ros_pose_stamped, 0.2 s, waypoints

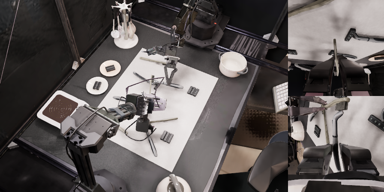R -6 -60 79, -19 76 -62, 30 -56 -77, 10. L 31 36 65, 21 -64 -74, 94 33 -1, 3. Camera -244 589 989, 27 -49 -83, -88 -48 0
right_pose: {position: {x: -0.0061, y: -0.0602, z: 0.0795}, orientation: {x: -0.883, y: -0.180, z: 0.022, w: 0.434}}
right_gripper: {position: 0.0104}
left_pose: {position: {x: 0.0314, y: 0.0361, z: 0.0651}, orientation: {x: 0.538, y: 0.761, z: -0.216, w: 0.292}}
left_gripper: {position: 0.0028}

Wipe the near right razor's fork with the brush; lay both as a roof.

right_pose: {position: {x: -0.0060, y: -0.0607, z: 0.0799}, orientation: {x: -0.883, y: -0.180, z: 0.022, w: 0.434}}
right_gripper: {position: 0.0000}
left_pose: {position: {x: 0.0453, y: 0.0373, z: 0.0713}, orientation: {x: 0.523, y: 0.767, z: -0.219, w: 0.299}}
left_gripper: {position: 0.0000}
